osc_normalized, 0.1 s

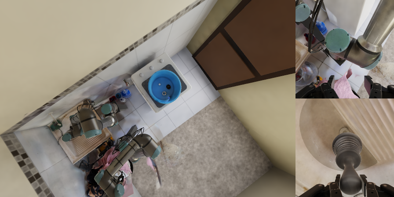R 502 -185 108, 37 -20 -91, 48 88 1, 41. L 77 363 391, -17 -16 -97, -68 73 0, 62. Camera -420 -67 1495, -3 -5 -100, -90 43 1

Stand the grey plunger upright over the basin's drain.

[0.000, 0.000, 0.000, 0.000, 0.000, 0.000, 0.98, -0.186, 0.009, -0.013, -0.017, 0.120, 0.127, -0.42]
